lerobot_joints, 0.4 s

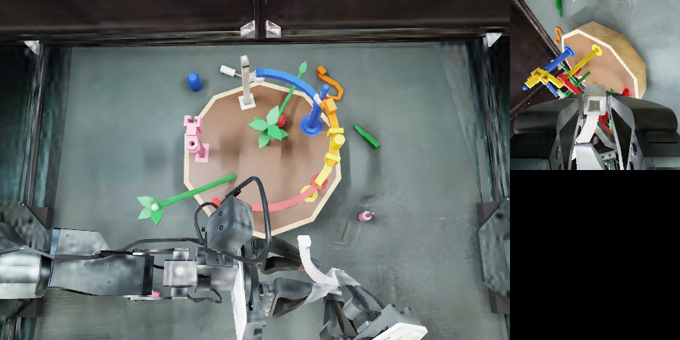R joints 30 11 13 -46 89 -112, -33 -96 179, 76 14 -63, -61 48 -63, 19. L joints -3 7 34 -6 -30 -35, -23 -66 207, -1 -98 -19, 77 11 -63, 30. Camera 2 5 718, 22 1 -98, -1 -100 -1
{"right_j1.pos": 30.2, "right_j2.pos": 10.8, "right_j3.pos": 12.7, "right_j4.pos": -46.3, "right_j5.pos": 89.2, "right_j6.pos": -112.5, "right_grip.pos": 30, "left_j1.pos": -2.9, "left_j2.pos": 7.4, "left_j3.pos": 33.8, "left_j4.pos": -6.1, "left_j5.pos": -30.5, "left_j6.pos": -34.5, "left_grip.pos": 47}

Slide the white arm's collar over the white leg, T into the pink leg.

{"right_j1.pos": 30.2, "right_j2.pos": 10.7, "right_j3.pos": 13.9, "right_j4.pos": -46.9, "right_j5.pos": 89.3, "right_j6.pos": -112.9, "right_grip.pos": 0, "left_j1.pos": -2.7, "left_j2.pos": 7.3, "left_j3.pos": 33.7, "left_j4.pos": -4.5, "left_j5.pos": -30.0, "left_j6.pos": -36.1, "left_grip.pos": 0}
